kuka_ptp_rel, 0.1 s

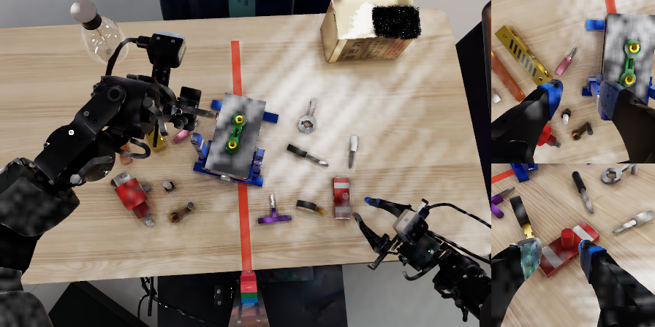R joints 4 57 -69 51 33 17 60, 206 -239 63, 67 64 -38, 70 -72 2, 32. L joints -63 -35 66 86 -64 30 72, 385 99 207, 38 -12 -92, -27 -96 1, 34. Camera 154 1 750, 22 -2 -98, -5 -100 1

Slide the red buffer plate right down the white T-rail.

R: PTP_REL {A1 0.15, A2 -0.93, A3 -0.06, A4 -1.87, A5 -0.19, A6 0.48, A7 0.90}
L: GRIP(33.9)
